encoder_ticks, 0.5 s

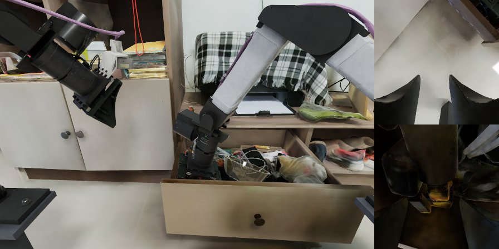R joints 61 142 85 -18 -6 59, 182 19 -121, 4 27 -96, 5 -96 -26, 69. L joints -47 58 36 -27 -8 3, 195 226 111, 54 -39 -75, -69 -71 -13, 39. Camera -244 -9 289, 91 8 -41, 7 -100 -4
2738,3664,3012,1844,1985,2717,69,1514,2705,2459,1736,1961,2078,39

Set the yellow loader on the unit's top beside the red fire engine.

2740,3679,3017,1861,1985,2717,30,1514,2705,2459,1736,1961,2078,40
